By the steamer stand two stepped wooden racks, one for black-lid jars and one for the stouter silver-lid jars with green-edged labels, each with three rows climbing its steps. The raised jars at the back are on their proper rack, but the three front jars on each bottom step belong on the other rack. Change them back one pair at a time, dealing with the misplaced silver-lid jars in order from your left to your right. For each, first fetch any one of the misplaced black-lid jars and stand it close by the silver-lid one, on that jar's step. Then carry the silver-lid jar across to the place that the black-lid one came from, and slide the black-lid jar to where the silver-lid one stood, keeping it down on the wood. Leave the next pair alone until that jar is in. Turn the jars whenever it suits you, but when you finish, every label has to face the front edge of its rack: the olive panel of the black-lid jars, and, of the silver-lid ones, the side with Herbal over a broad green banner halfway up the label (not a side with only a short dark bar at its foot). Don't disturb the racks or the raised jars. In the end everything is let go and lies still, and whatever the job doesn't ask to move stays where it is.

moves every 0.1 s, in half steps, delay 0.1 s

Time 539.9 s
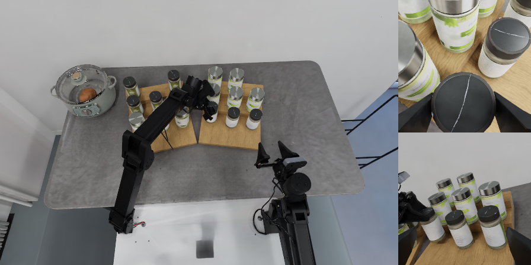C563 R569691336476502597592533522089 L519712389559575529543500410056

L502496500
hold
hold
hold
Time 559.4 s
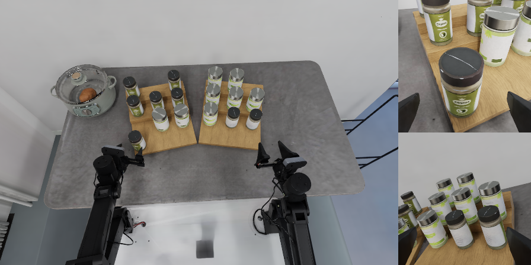C563 R569691336476502597592534522089 L433717344517545588598499481086

L505558554510496501500
L505534552512498501500
L505520548512498501500
L504508538508498500500
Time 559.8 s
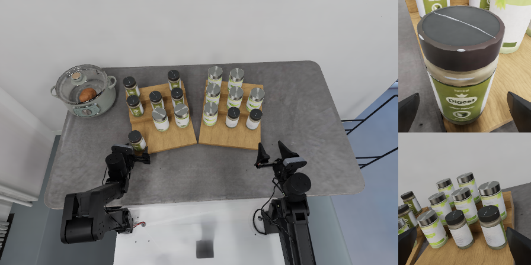C563 R569691336476502597592534522089 L435732353516545588598500482086

L502502530506498498500
L501500514
hold
L500500498500500498460
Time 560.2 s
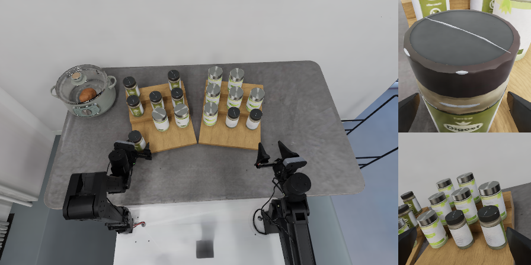C563 R569691336476502597592534522089 L435732357515543589598501483086

L500500496500500498460
R501504514498498498488 L500502496500500498460
R500508526498496498488 L500502496500500498460
R497512544493478490493 L502504502500498498460
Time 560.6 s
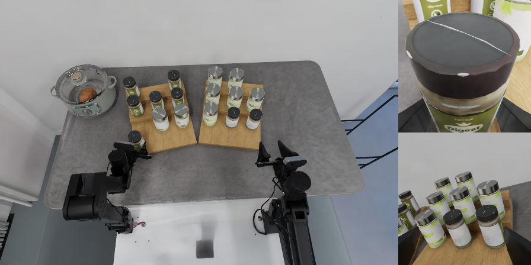C563 R570693338476505597592534521078 L435732357515542589599501483057

R497512556489464481500 L502508508498496498460
R490506562488446471500 L499508524498482500490
R488500561490436465500 L496506536498468500490
R490508562492434461500 L487508545498456498490
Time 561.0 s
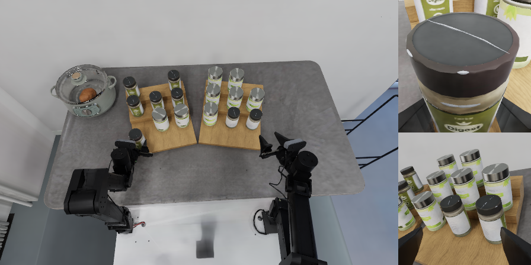C563 R570697351453523585587526541077 L436732361508541591600501491057

R491518558492434459500 L485508549498450498490
R493524556492434459500 L483508547496454498490
R495526552494434460500 L486508541496462498490
R493526546496436464500 L488508533496476500490
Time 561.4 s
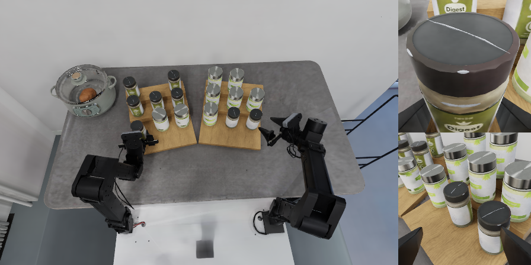C563 R570700365432543559569511572077 L434732372484542590599500517057

R492526540498438466500 L490508527498488500490
R492524536498450472500 L495508524
R496524532499460478500 L495508520
R498518526499476488500 L497508514
